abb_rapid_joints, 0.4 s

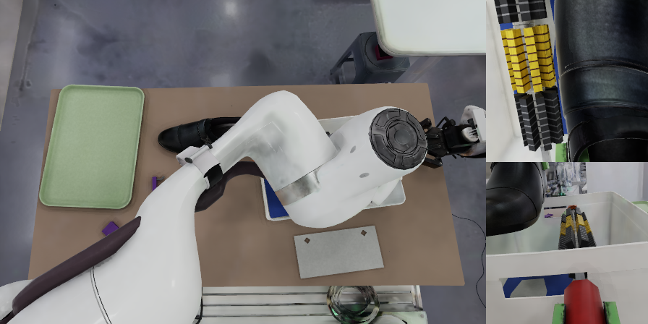R joints -52 44 26 -102 50 80 -140, 521 -424 100, -9 100 0, 100 9 -1, 29. L joints -47 29 -10 -73 13 105 27, 440 -162 212, 12 2 -99, -99 -9 -12, 4. Camera 305 3 847, 23 -1 -97, -2 -100 0
T_ROB_R: MoveAbsJ [-52.4,44.4,26.5,-101.9,50.2,80.1,-139.5], vmax, fine, tool0;
T_ROB_R: g_MoveTo 29.0;
T_ROB_L: MoveAbsJ [-46.9,28.8,-10.3,-73.2,13.1,105.2,26.9], vmax, fine, tool0;
T_ROB_L: g_MoveTo 4.2;

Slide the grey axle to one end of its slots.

T_ROB_R: MoveAbsJ [-52.6,43.7,26.4,-102.6,51.0,79.9,-139.9], vmax, fine, tool0;
T_ROB_R: g_MoveTo 0.1;
T_ROB_L: MoveAbsJ [-46.8,28.8,-10.4,-73.3,13.1,105.3,26.9], vmax, fine, tool0;
T_ROB_L: g_MoveTo 0.0;
